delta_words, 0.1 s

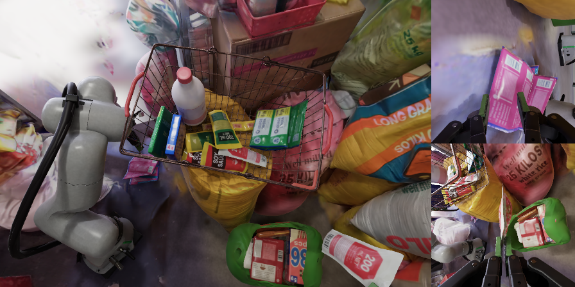R 292 507 -63, -31 70 64, 77 58 -26, 8. L -365 1071 476, 54 56 -63, 19 -81 -56, 42. Camera 1122, 0 91 42, 100 0 0

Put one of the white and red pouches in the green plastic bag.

R right 11 down 38 near 11 tipnear 1 cw 2 close 8 L left 13 up 39 tipaway 2 tipleft 3 close 1
